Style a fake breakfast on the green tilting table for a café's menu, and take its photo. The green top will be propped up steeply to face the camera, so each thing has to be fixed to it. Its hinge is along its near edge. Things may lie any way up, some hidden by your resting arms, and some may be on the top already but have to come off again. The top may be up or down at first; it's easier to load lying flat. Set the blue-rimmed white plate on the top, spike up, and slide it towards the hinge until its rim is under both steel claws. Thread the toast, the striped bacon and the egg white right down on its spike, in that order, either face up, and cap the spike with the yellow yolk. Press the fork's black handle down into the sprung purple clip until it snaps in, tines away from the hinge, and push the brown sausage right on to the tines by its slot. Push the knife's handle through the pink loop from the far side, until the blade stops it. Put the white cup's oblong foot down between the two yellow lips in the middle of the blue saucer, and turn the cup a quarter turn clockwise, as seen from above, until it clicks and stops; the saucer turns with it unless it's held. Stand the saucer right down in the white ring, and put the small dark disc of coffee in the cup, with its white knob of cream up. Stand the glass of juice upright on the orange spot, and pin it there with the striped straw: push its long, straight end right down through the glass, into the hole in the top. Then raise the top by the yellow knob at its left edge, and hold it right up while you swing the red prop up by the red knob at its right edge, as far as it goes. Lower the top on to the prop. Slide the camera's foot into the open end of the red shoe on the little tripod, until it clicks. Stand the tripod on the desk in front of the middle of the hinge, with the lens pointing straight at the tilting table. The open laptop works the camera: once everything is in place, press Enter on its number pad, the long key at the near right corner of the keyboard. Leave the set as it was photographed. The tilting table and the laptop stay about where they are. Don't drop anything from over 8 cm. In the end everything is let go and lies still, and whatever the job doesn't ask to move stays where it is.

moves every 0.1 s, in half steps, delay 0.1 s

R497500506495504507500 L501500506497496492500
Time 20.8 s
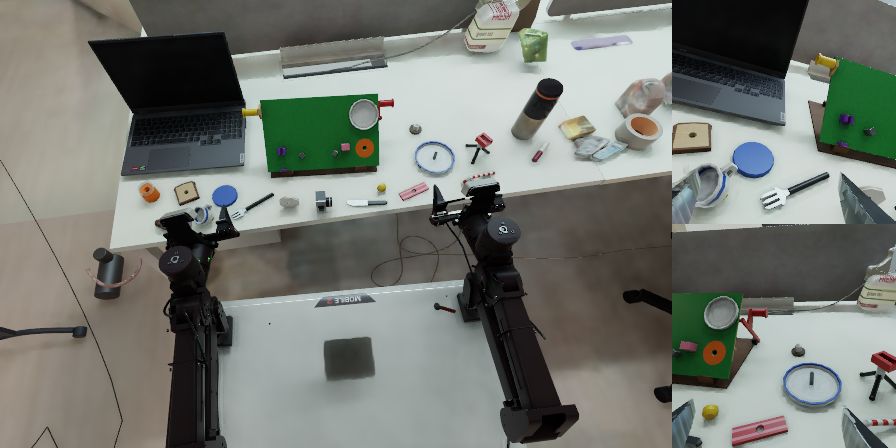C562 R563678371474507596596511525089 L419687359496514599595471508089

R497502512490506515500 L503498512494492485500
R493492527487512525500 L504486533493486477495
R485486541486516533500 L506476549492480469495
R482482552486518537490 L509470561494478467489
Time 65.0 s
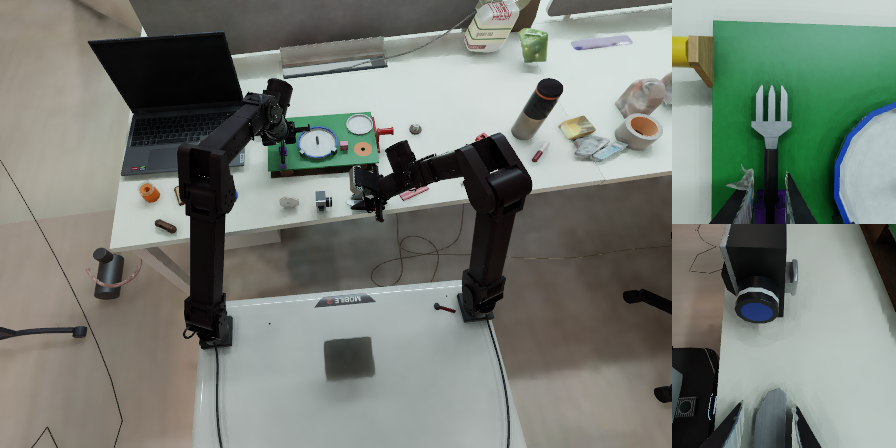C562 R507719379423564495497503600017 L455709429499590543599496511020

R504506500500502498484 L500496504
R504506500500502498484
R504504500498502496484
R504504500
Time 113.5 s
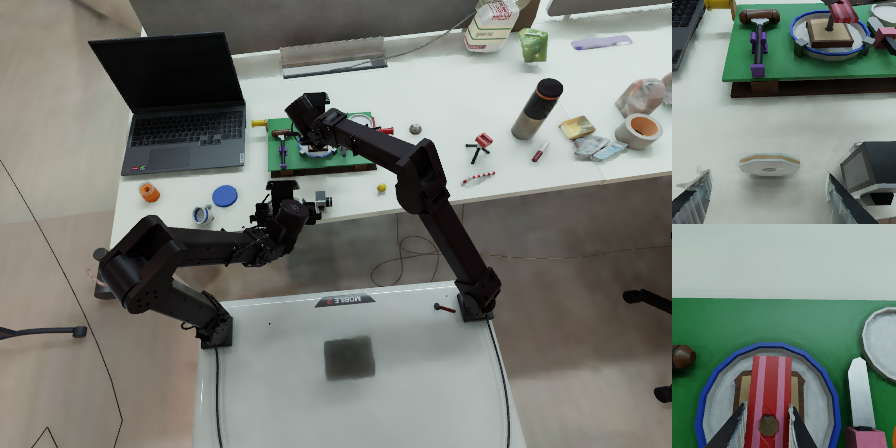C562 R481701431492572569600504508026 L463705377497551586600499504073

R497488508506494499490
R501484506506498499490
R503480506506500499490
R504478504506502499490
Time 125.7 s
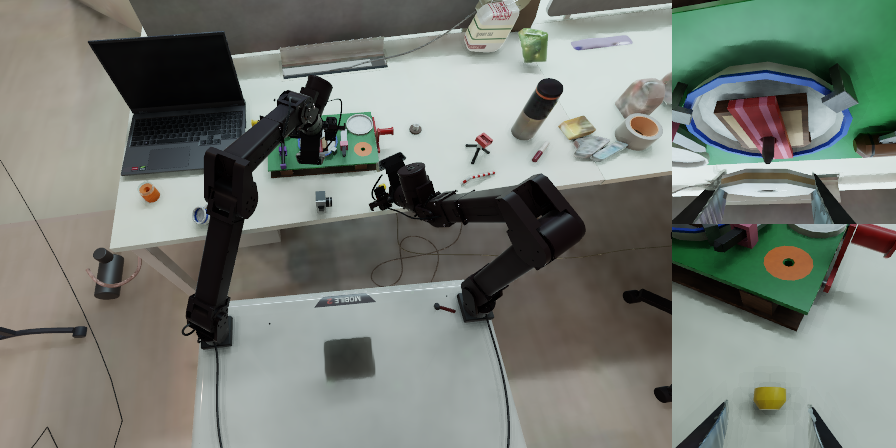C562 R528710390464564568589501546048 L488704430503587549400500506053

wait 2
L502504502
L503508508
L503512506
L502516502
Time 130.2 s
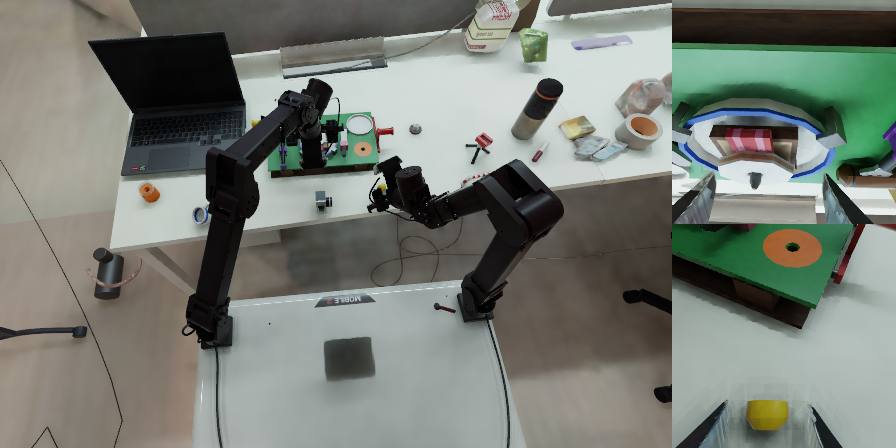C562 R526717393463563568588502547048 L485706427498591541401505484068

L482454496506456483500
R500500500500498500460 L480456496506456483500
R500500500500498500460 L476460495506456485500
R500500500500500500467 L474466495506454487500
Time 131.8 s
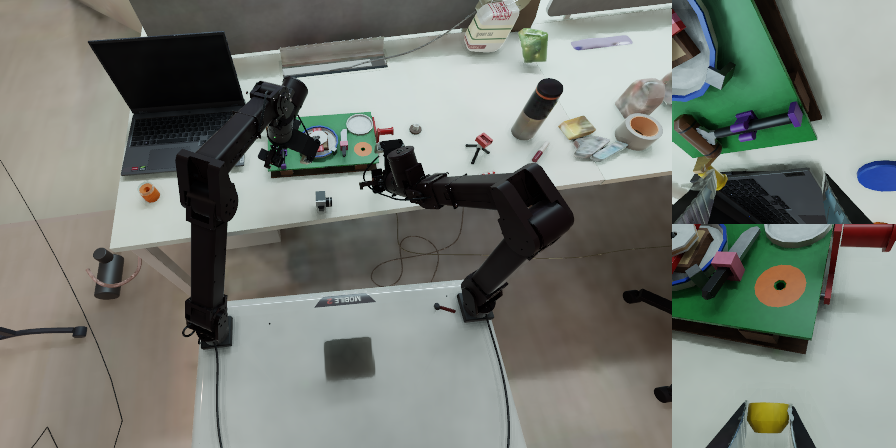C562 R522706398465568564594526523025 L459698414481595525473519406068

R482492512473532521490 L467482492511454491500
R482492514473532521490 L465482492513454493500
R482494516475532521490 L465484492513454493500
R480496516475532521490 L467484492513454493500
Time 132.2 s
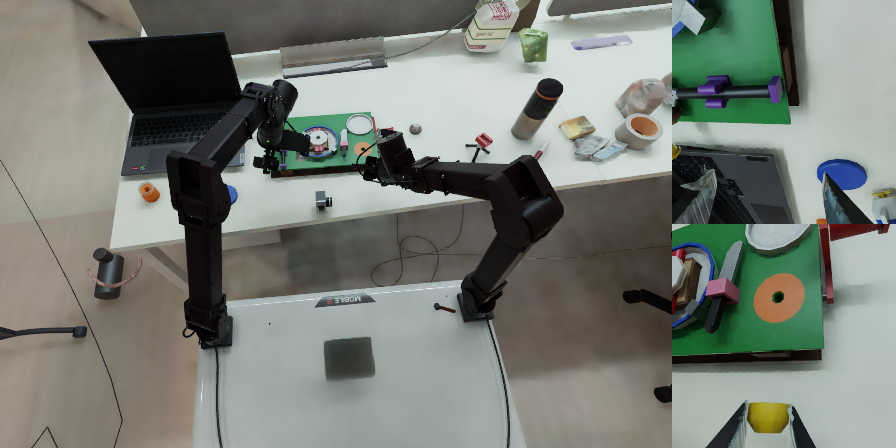C562 R518703403467573560591541500025 L451698410478596520501520402068

R476494515473532521490 L465484492513454493500
R474494515473530521490 L465484492513454495500
R476494515473530523490 L465486492513454495500
R476496515473530523490 L465488492514454498500
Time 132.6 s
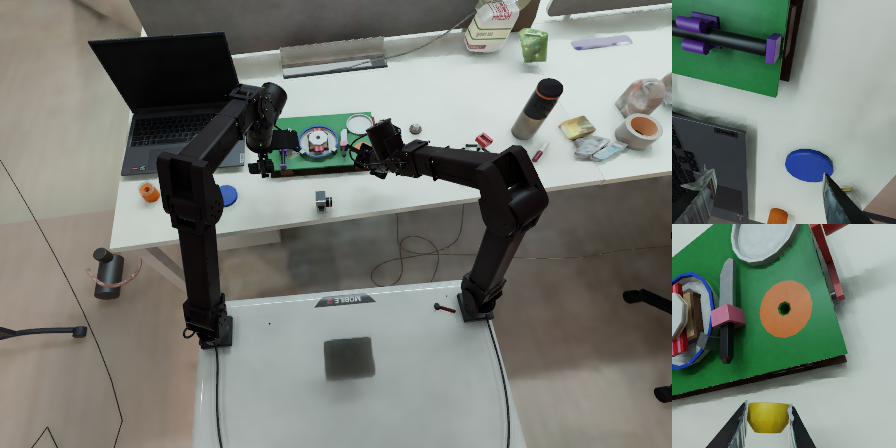C562 R513702408467576556582552477025 L443698405475596514529522407068

R476494515473532521490 L463486492514454498500
R476494517473532521490 L463486492514454498500
R476494515473532521490 L463488492514454498500
R474494515473530521490 L463488492514454500500
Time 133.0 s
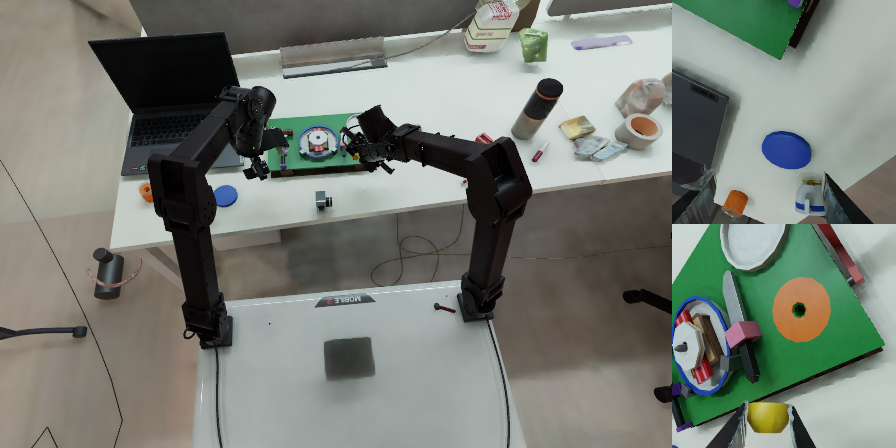C562 R508700414466579550568558454025 L434698400472596509554523419068

R474494515473530521490 L463488492514454502500
R476494515473530521490 L463488490514454502500
R476494517473532521490 L461490489516454502500
R478492518475532521490 L461490491516456502500
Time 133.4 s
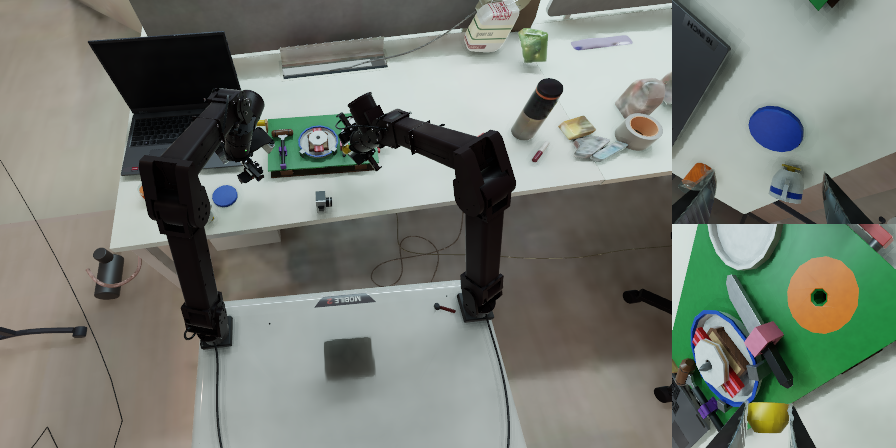C562 R503699419464582545549558435025 L426698394470595503574526438068

R478492516475530521490 L460490493516456504500
R481494512476526519490 L461490491516454504500
R485494510478524516490 L461490489515454506500
R487496507480522514490 L461490491515456506500
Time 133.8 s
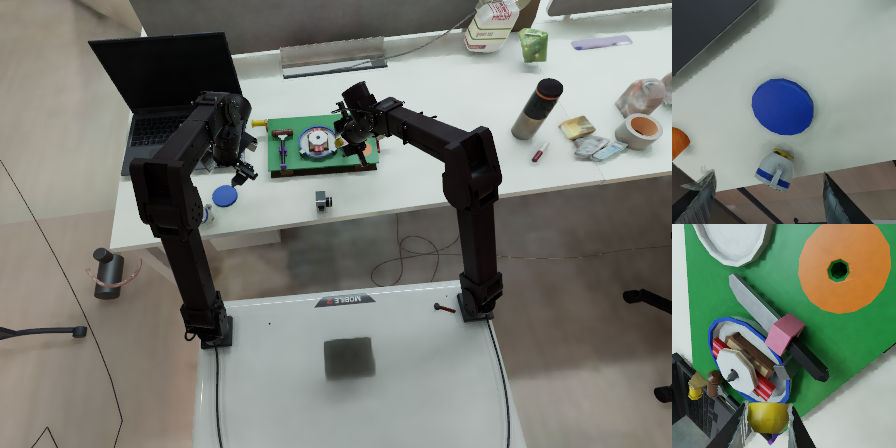C562 R499698422460582541530554421025 L418699389468595498588529463068

R487496509482520514490 L461490491515456506500
R485496508482520514490 L461492491515456508500
R485494508482520514490 L459492491515456508500
R485494508480520514490 L459492491515456510500
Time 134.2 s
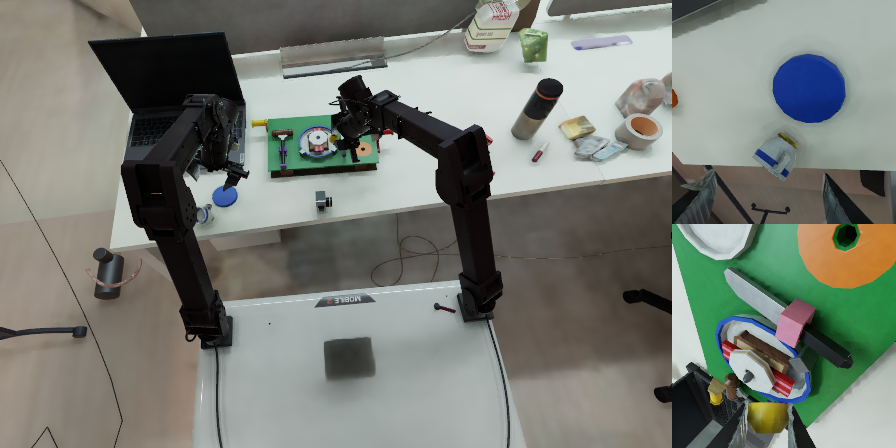C562 R496698425457582538515548414025 L411699384466594492594533489068

R487496509480520514490 L461492491517456510500
R487498509480522514490 L463492492517456510500
R485496508480522514490 L464492494515458510500
R485496508480522516490 L468492496515464512500
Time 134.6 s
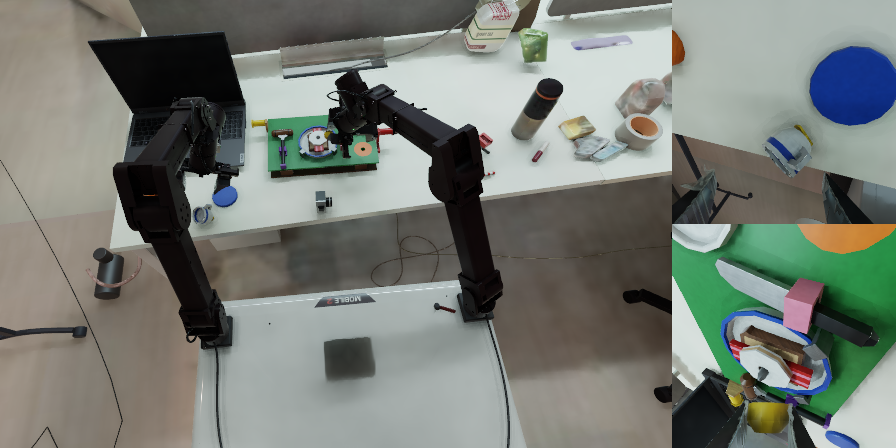C562 R493697428455582536499540408025 L404699378466593486592536516068

R485496508480522516490 L470494497513470512500
R487498511478524518490 L472494499513474510500
R485500508478526518490 L474492499513474510500
R485502508476526519490 L472492501513472512500
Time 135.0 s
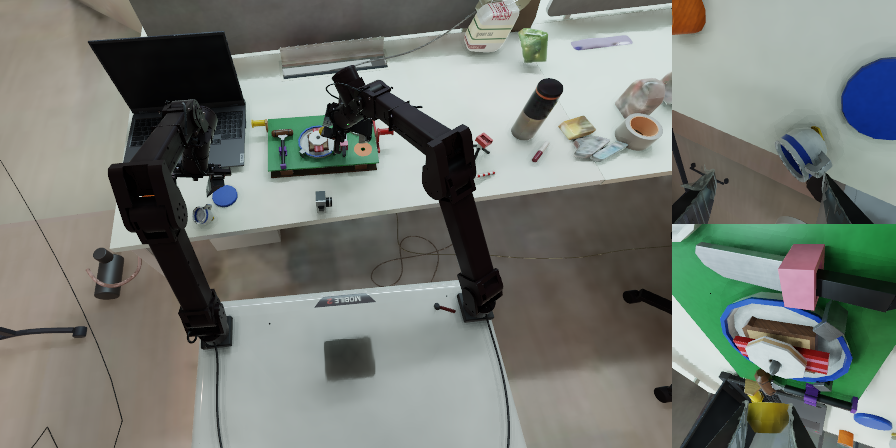C562 R490698430451580534482528406025 L400700375465592483586539533068

R485502508475526521490 L472492501513472512500
R487506509475528521490 L472494499513472512500
R487510509475528521490 L472496499511472511500
R489510507480524518490 L472496499511472513500
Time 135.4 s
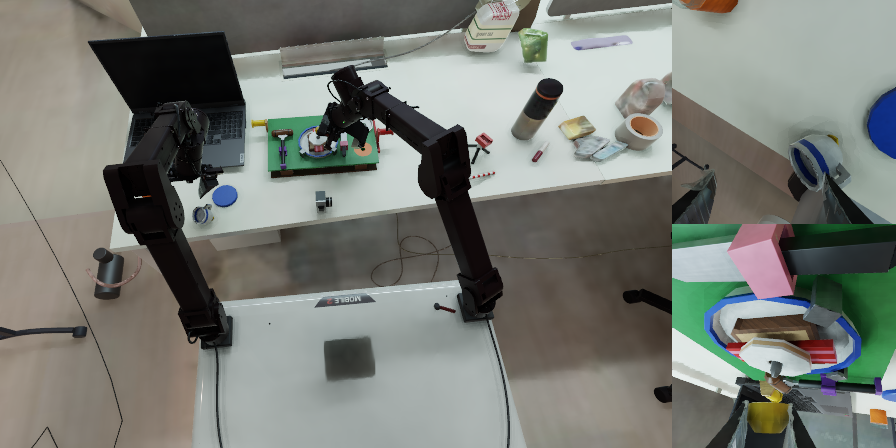C562 R488701432446578531463512408025 L397700372465591479577541549068

R491510505484520516490 L472496499511472513500
R496506502489512511490 L472498499513470514500
R500502498493506505490 L472500497511470513500
L472500499510468515500
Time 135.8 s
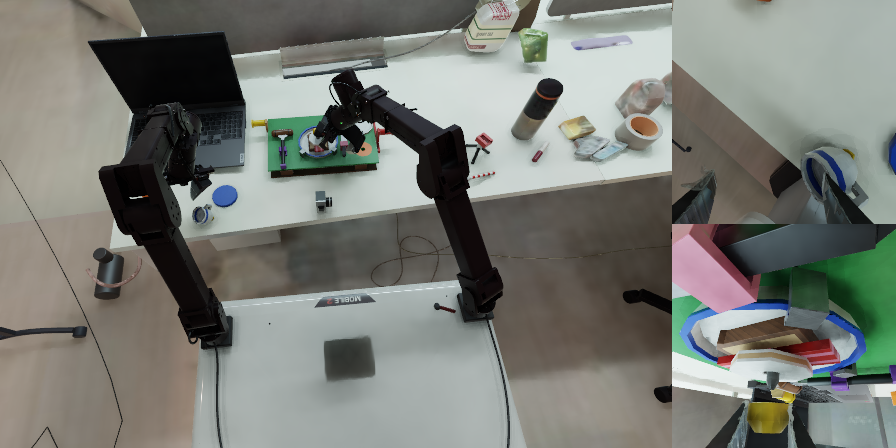C562 R487703432444577531455503411025 L393700368465590476564543564068

R500496498 L472500499510468515500
R500494498 L472500499512466518500
R500494498 L474500501512468518500
R500496498 L479500504510478515500
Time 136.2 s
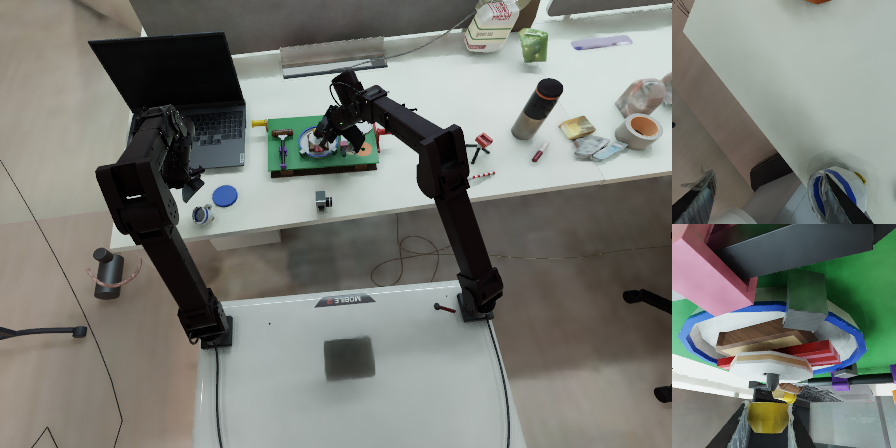C562 R487703432444577531454503411025 L390701365464589471547544577068

R502496498 L481500504509480513500
R502496498 L481502504510476515500
L479502504510474515500
L481502504510474515500
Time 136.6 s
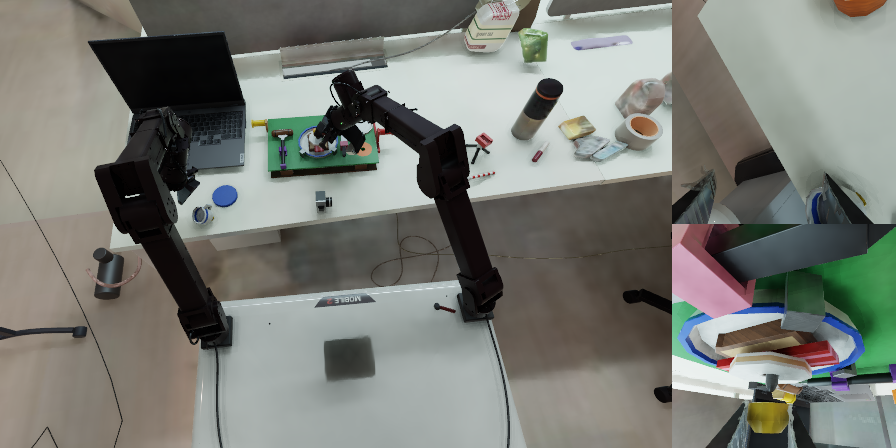C562 R487703432444577530454502411025 L389703364464588468533544583068

L483504506510476515500
L487500509509486513500
L489496511507494511500
L491494511505498509500
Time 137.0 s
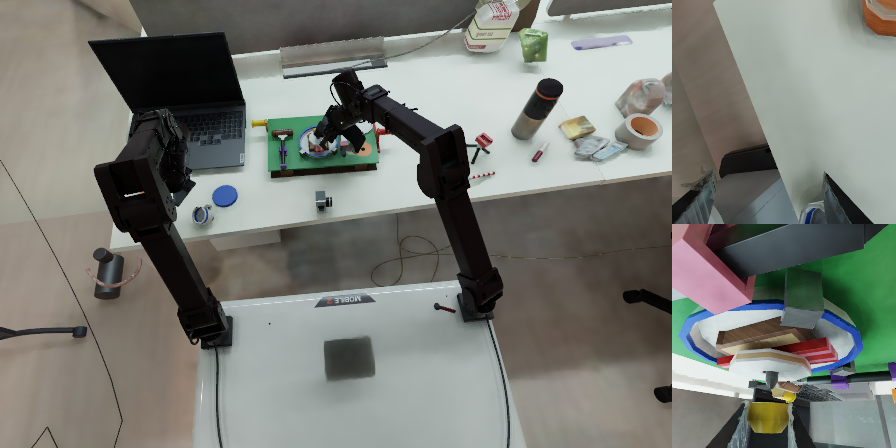C562 R487702432444577531454502411025 L389704363464587466522543587068

L491496511505500507500
L491494511505500507500
L490494513505500507500
L493496511503500506500
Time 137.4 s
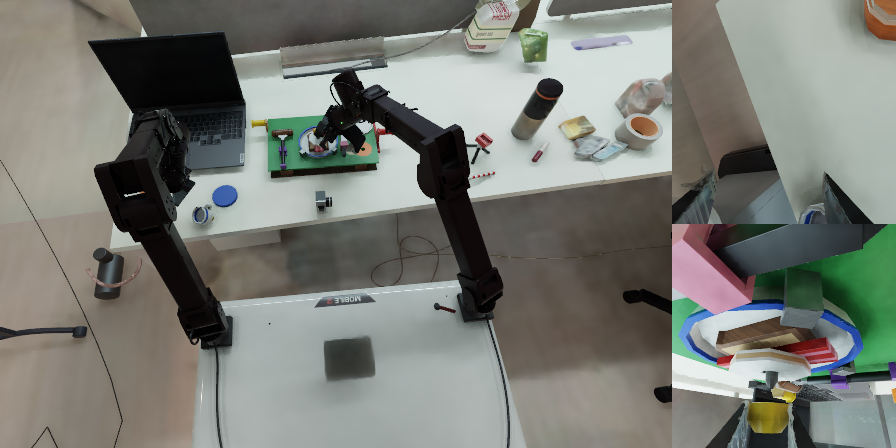C562 R487703432444577531454502411025 L388703363463587466521543588068

L495498505
hold
hold
hold
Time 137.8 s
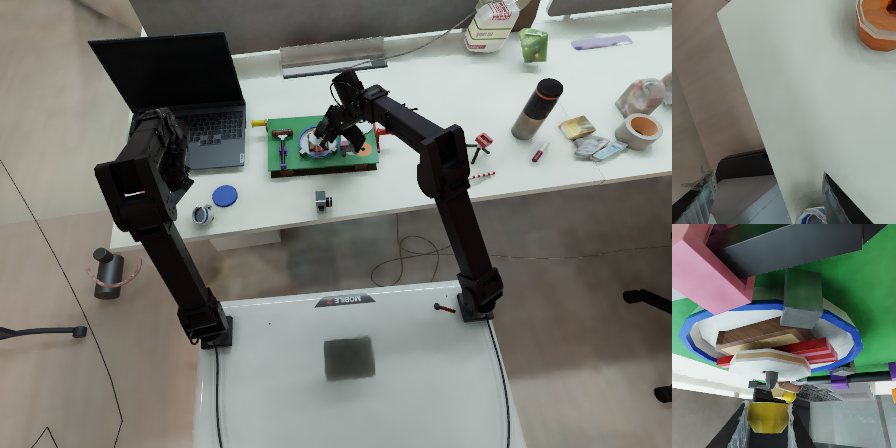C562 R487703432444577531454502411025 L387703364461586467520543588068

hold
R500502500498500496490
R500504500495500491490
R500514502497500494490
R502530496497500494490
R502526498
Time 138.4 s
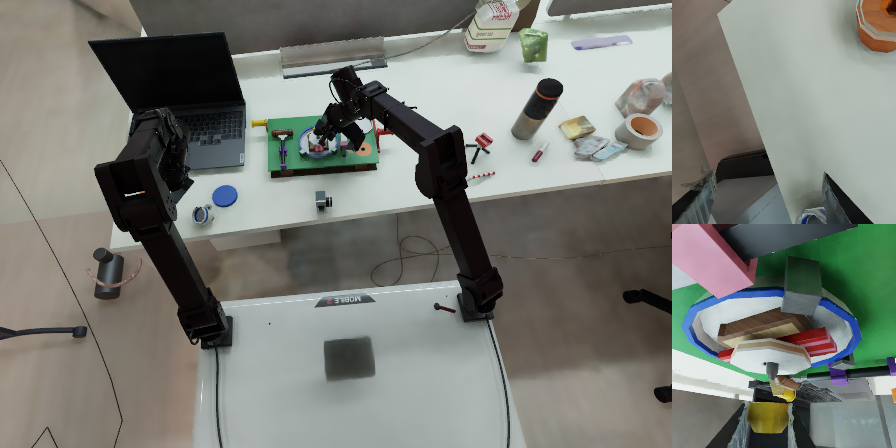C562 R487703432445579529454501411025 L387703364461586467520543588068

R500522504
R497522506
R498522504
R500522502
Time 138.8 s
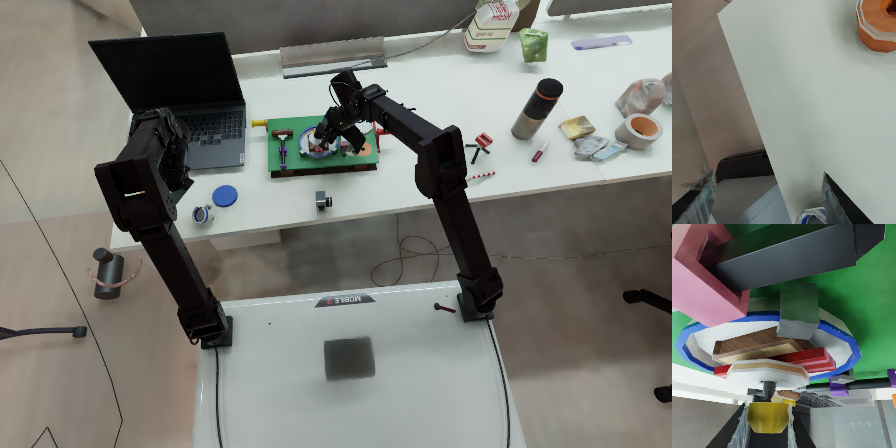C562 R487705432446579529454501411025 L387703364461586467520543588068

R498522504
R498518504
R500516504
R500514502
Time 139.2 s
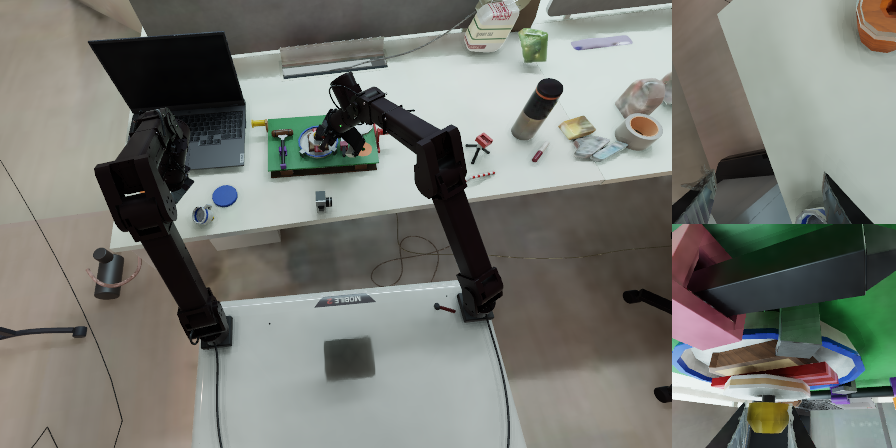C562 R487706432446579529454501411025 L387703364461586467520543588068

R500512502
R500510502
R500510502
R500510502
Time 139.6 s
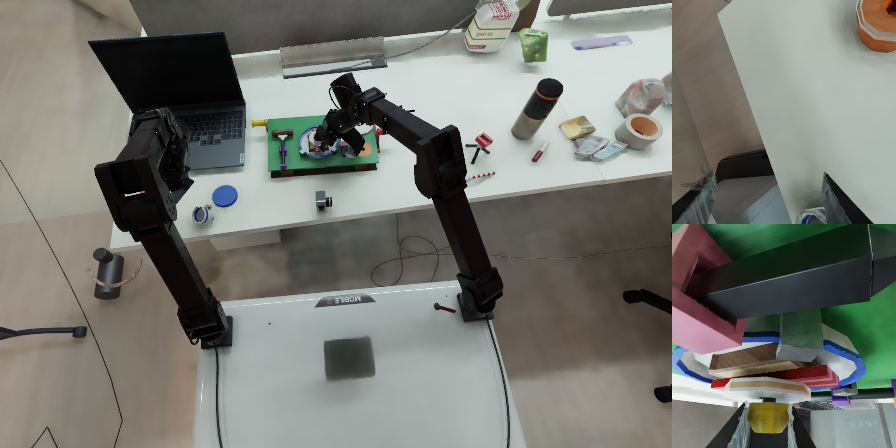C562 R487707432446579529454501411025 L387703364461586467520543588068

R500506502
R500506500
R500504500
R500504500
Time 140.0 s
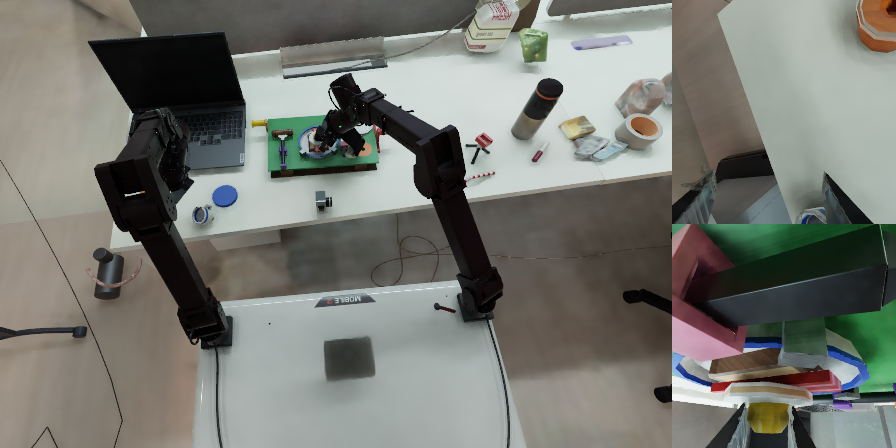C562 R487707432446579530455502411025 L387703364461586467520543588068

R502504498
R502504498
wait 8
R502502498498500500514
R502502498498500500511
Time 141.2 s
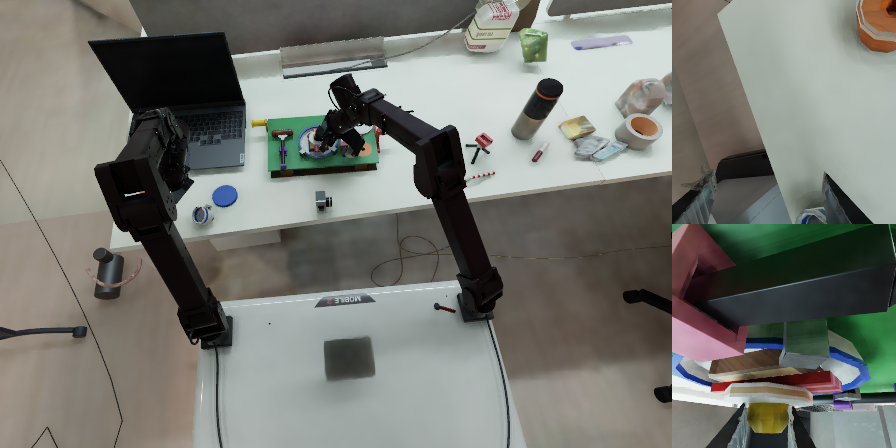C562 R487707432446579529455502411026 L387703364461586467520543588068

R509480495498500498508
R519460496
R521446490510492497500
R515434490522482501500
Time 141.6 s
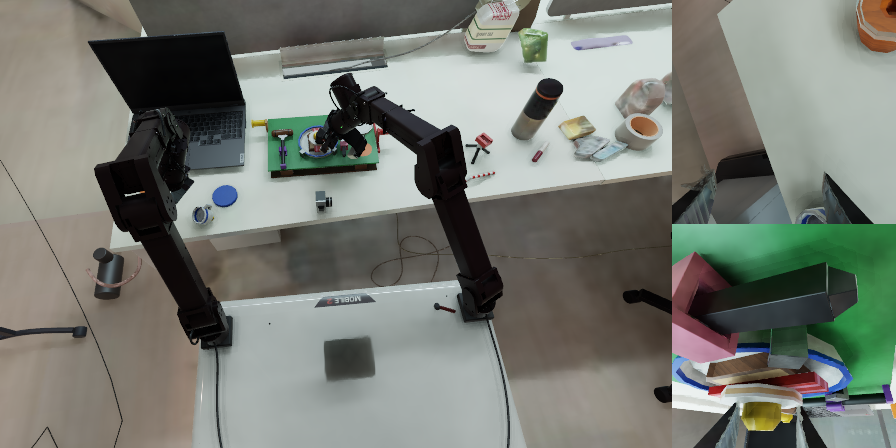C562 R490705429449581527456502410034 L387703364461586467520543588068

R503434490532474502500
R497442490534468500500
R489450489536466500500
R483454488536464500500
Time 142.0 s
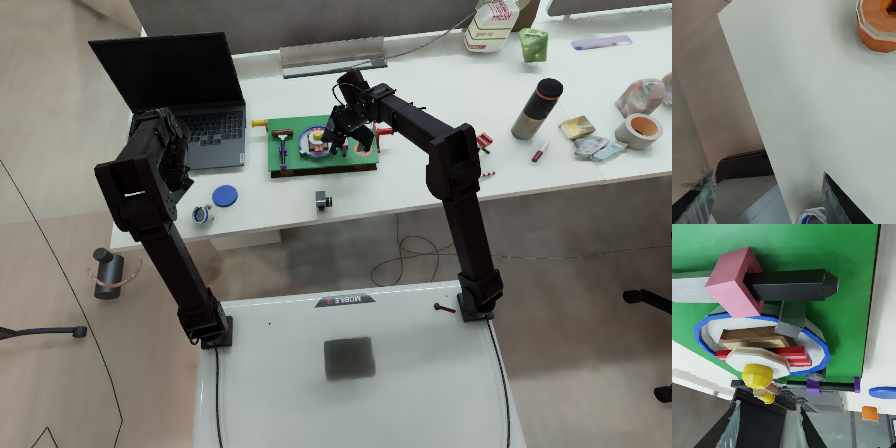C562 R492698426446579530473517405034 L387703364461586467520543588068

R477458491536464500508
R475460491536464498508
R471464489536464498509
R469468488538466500506
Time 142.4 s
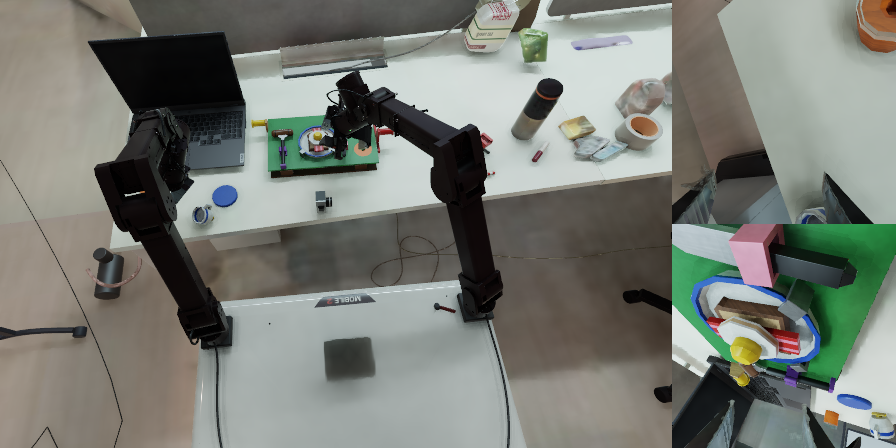C562 R488696423443576531495534406044 L387703364461586467520543588068

R469472492538466500508
R466470494538466498505
R465472492538466498507
R463472490538466498505
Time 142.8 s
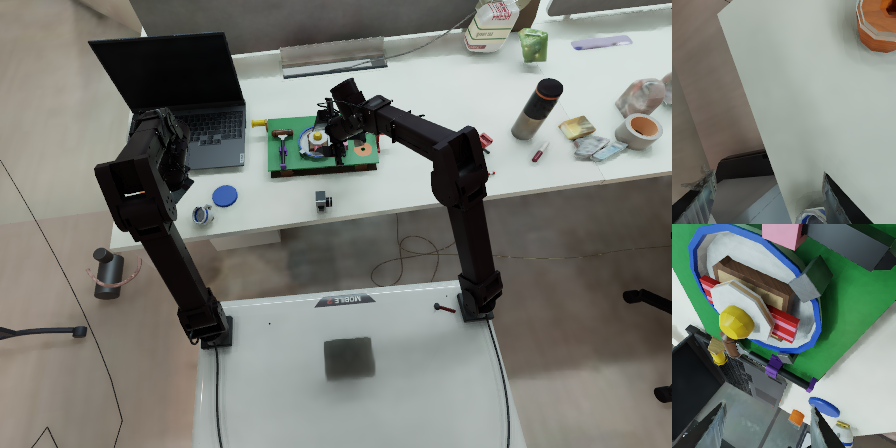C562 R483695419440573532517550415053 L387703364461586467520543588068

R461474491538466500507
R461474491538466500505
R461476491538466500507
R459476489538466498505
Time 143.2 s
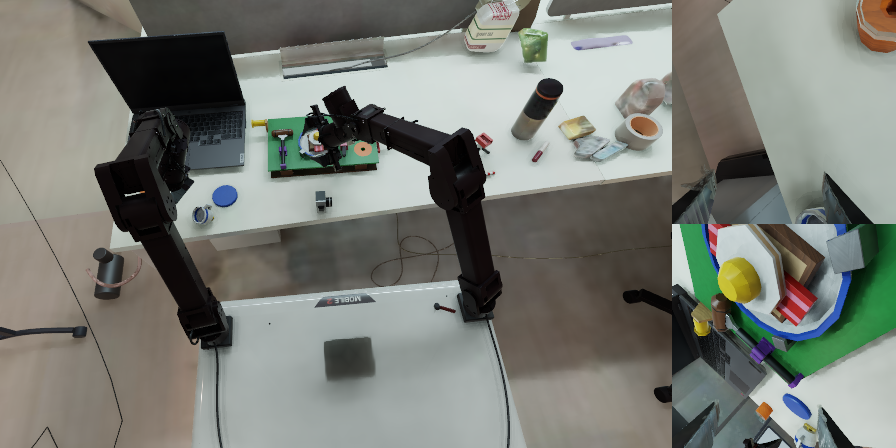C562 R477696415437571531536563431062 L387703364461586467520543588068

R459478489540468499507
R457480489540468501505
R457480489538468500506
R457478491538468500500
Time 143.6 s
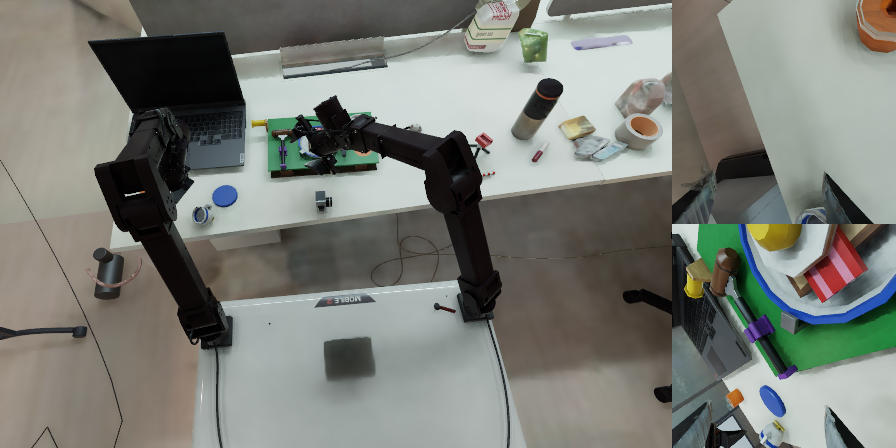C562 R470696411433567532551572453070 L387703364461586467520543588068

R457486487538468500506
R457492485538468498505
R455490485538468498507
R455486485540468501505
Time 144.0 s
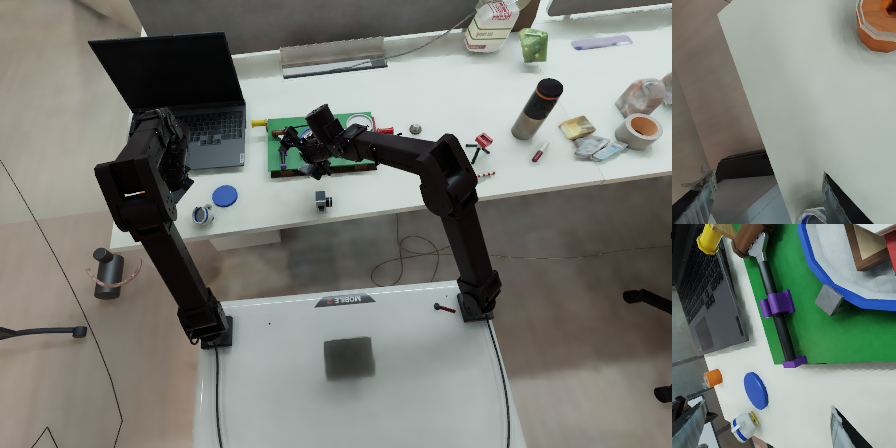C562 R463698406430565531561576479077 L387703364461586467520543588068

R455488485540468501507
R455488485540468501505
R457488485538470500507
R458488483538470500505
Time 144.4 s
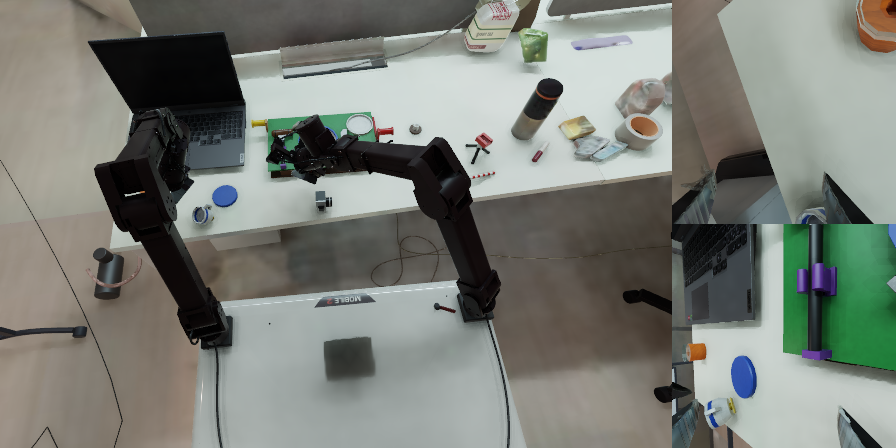C562 R456699400427561529566575508086 L387703364461586467520543588068

R456488483540470501500
R456488483540470501500
R456488483540470503500
R456488483540472503500
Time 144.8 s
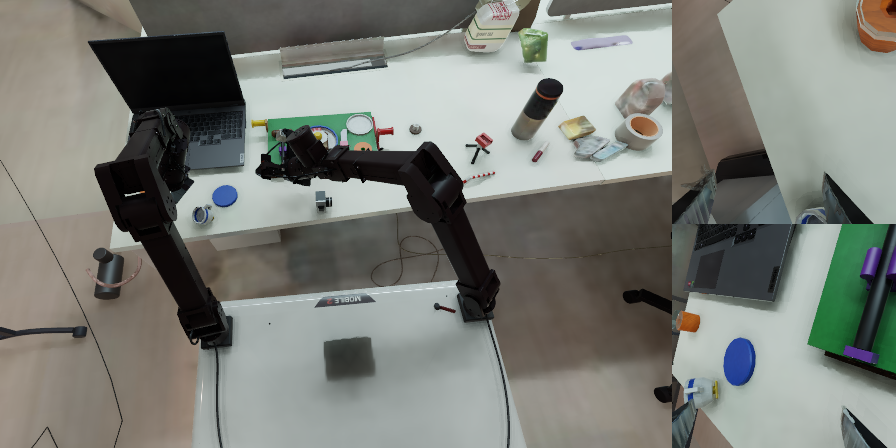C562 R450702394424559528565567535088 L387703364461586467520543588068

R453488485542472503500
R451486484542472503500
R453486487540472503500
R453484489540474505500
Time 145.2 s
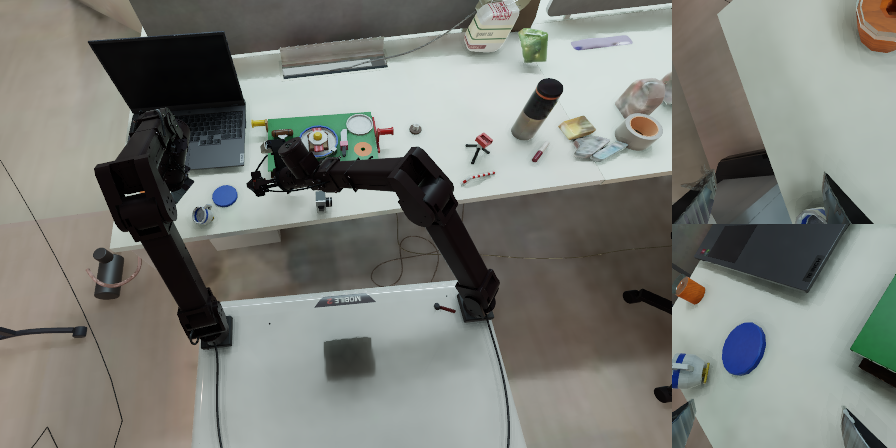C562 R443705389422556526559555559088 L387703364461586467520543588068

R457480493536478506500
R460480495530482505500
R464478500527484507500
R466480500525486507500
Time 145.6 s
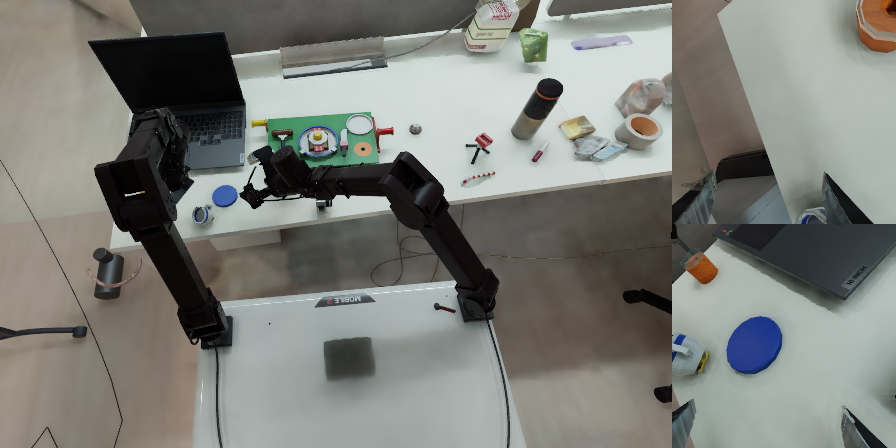C562 R438707386420554526552542574088 L387703364461586467520543588068

R464480500525486509500
R464478498525486509500
R464478500523486509500
R464478502523486507500
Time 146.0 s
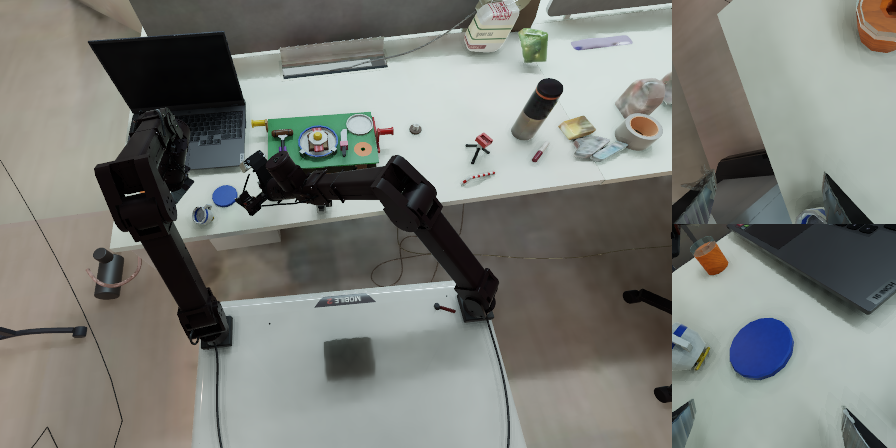C562 R434709384418552525546533583088 L387703364461586467520543588068

R464480502523488509500
R466480502521488508500
R466480502521488508500
R465478506521490508500
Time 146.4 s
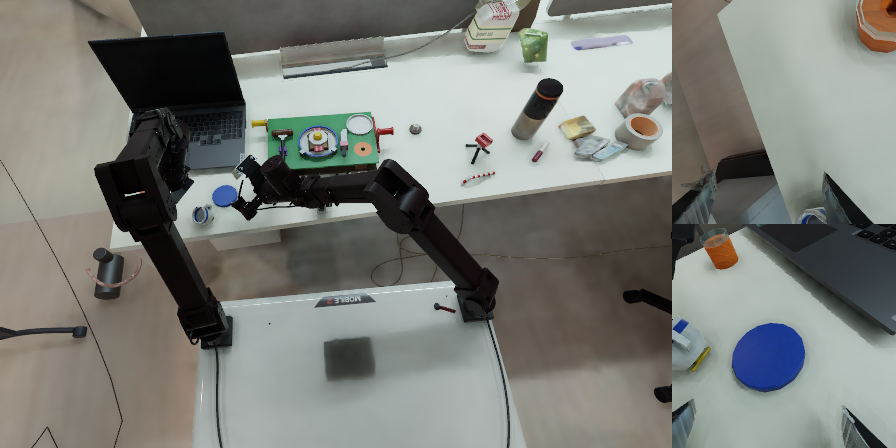C562 R430712383417550525540523589088 L387703364461586467520543588068

R463480506521490508500
R465480504519490508500
R467480506519490508500
R467480508519490510500
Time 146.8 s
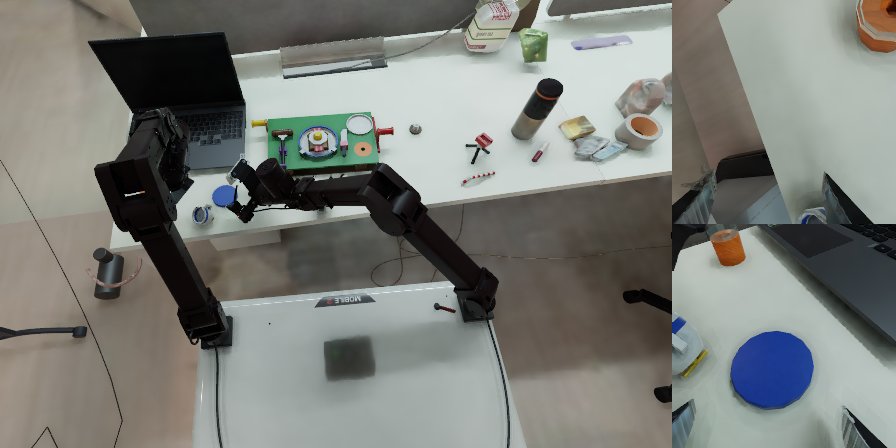C562 R426714383416549525536514592088 L387703364461586467520543588068

R467480506517492510500
R469478504515492510500
R473476505513494510500
R475476507511494509500
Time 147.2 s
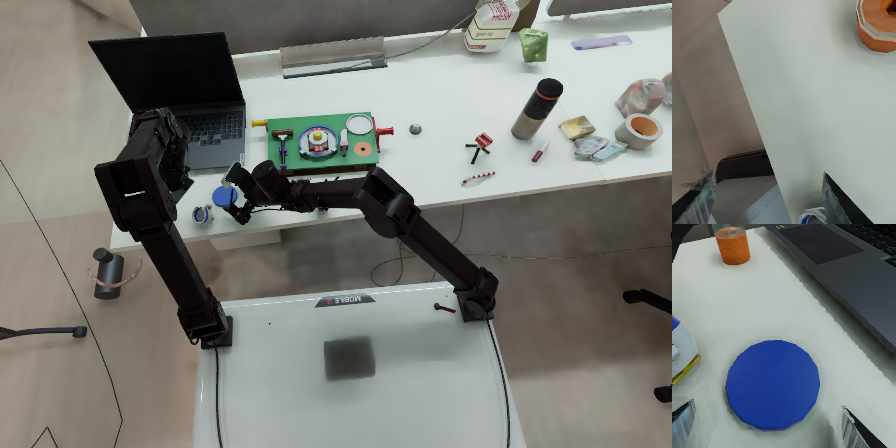C562 R423716384415547525532508594088 L387703364461586467520543588068

R475476507511496509500
R475478507511494509500
R479476504509496509500
R486474502505496509500
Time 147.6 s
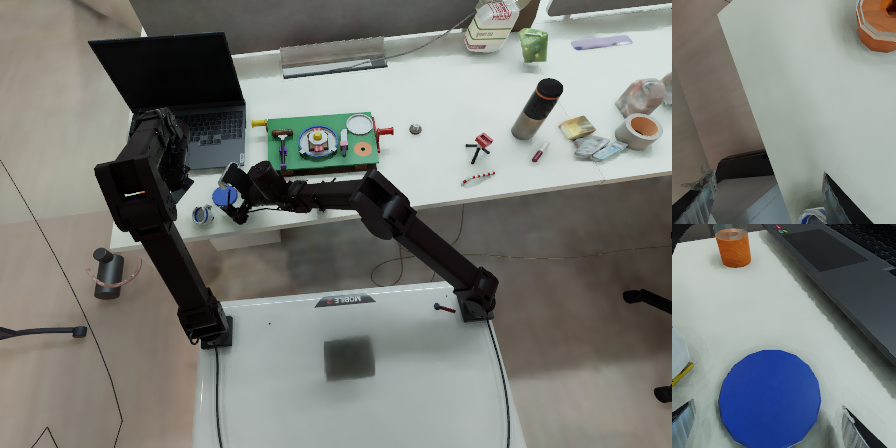C562 R421717385415546525531504595088 L387703364461586467520543588068

R488472501505498509500
R488472501503498508500
R488472501503498508500
R488472501503498508500
R490478501503498508500
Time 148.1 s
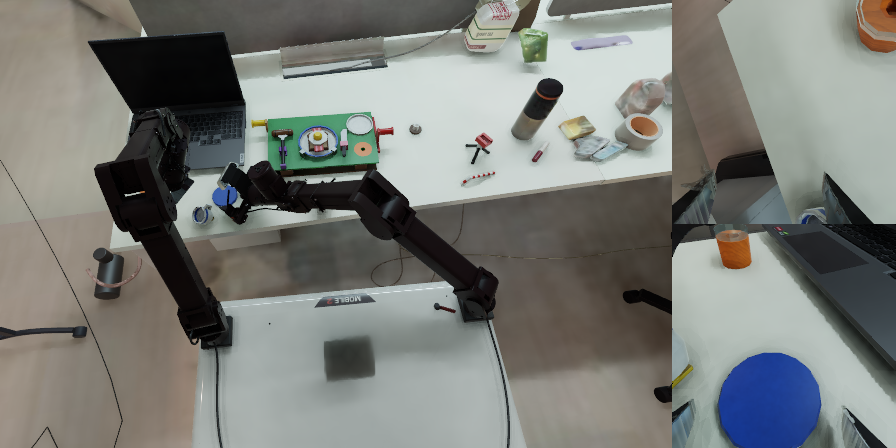C562 R420716385414545526530503595088 L387703364461586467520543588068

R492482499501498506500
R496488500
R498494500
R498496500
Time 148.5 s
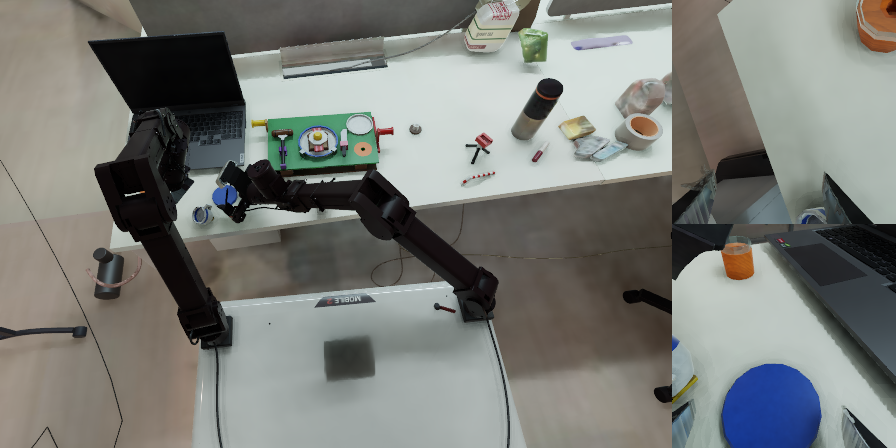C562 R419714385413543525529503595088 L387703364461586467520543588068

R498496502
hold
hold
hold
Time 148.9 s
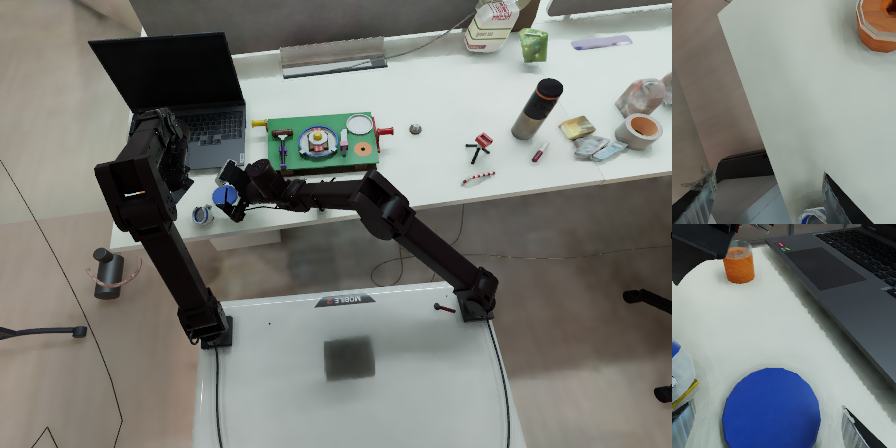C562 R419713385413542525529503596088 L387703364461586467520543588068

hold
R498510502
R496516502
R494524503
R494524503
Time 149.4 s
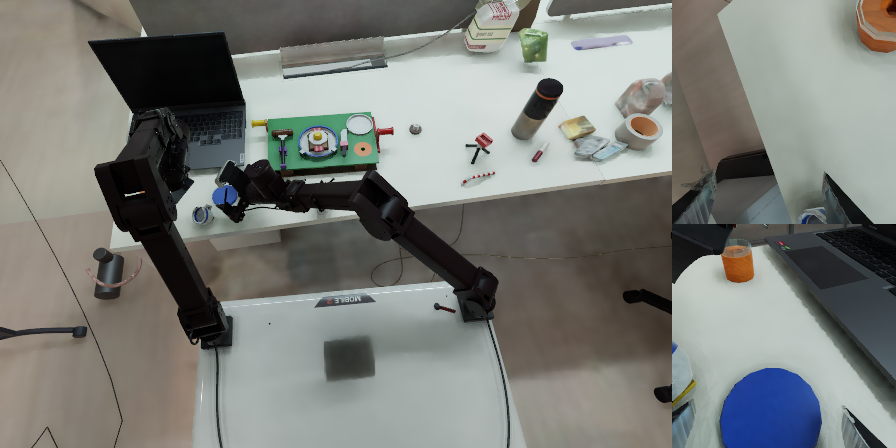C562 R418715385413542525529503596088 L387703364461586467520543588068

R492522503500498500500
R489520505
R492516503
R498512502
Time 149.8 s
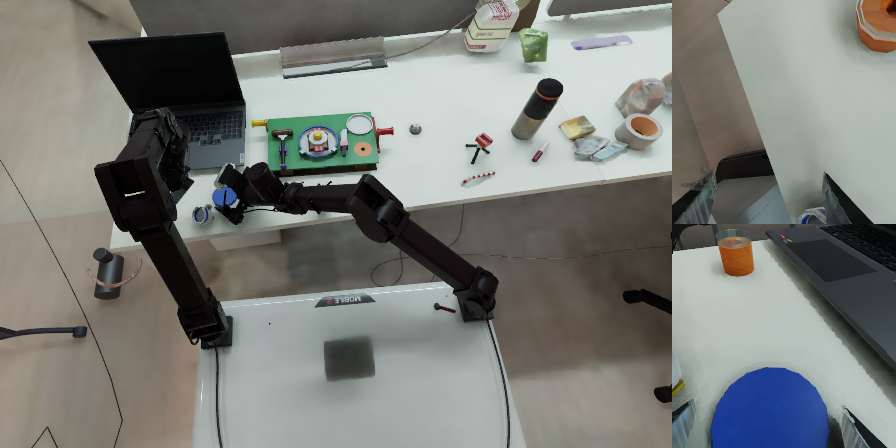C562 R416718386412541525529504596088 L387703364461586467520543588068

R500508502
R502506502
R502508500500500496460
R502508500500500496460
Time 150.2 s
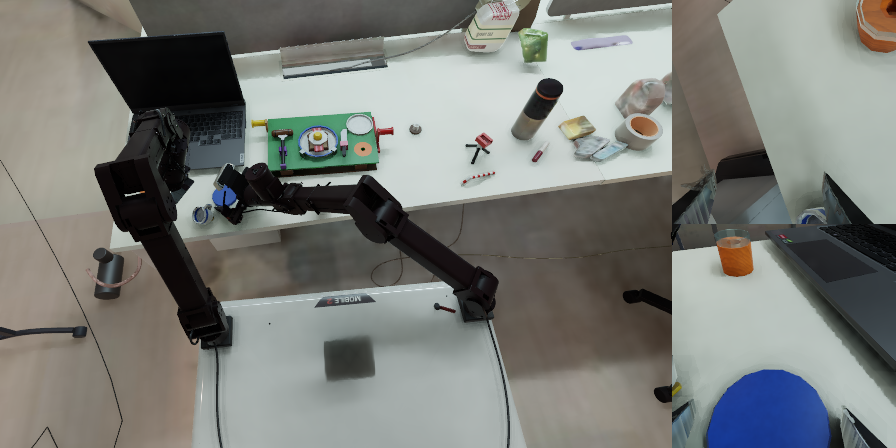C562 R416718386412541525529504596074 L387703364461586467520543588068

R502508500500500498460
R502508500500500498460
R502508500500500498460
R502508500500500498460
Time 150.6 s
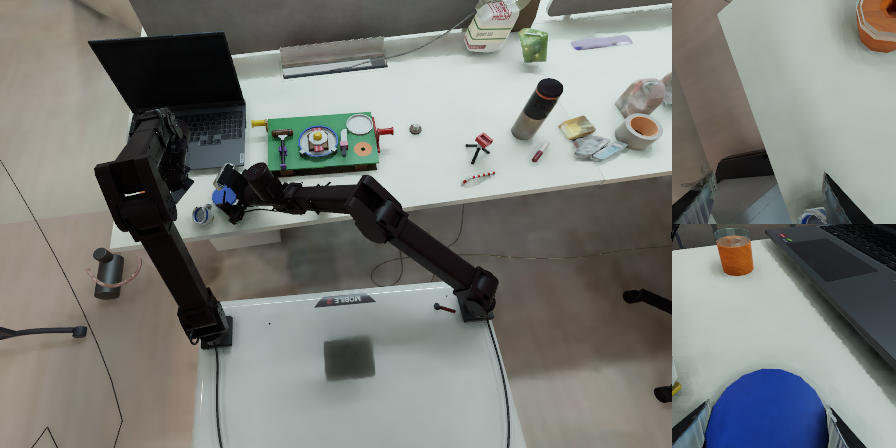C562 R416718386412541525528503596070 L387703364461586467520543588068

R502508500 L504500500504492502500
R502506500 L506500503507484505500
R502506500 L516498504513476510500
R502506500 L524496505515468512500
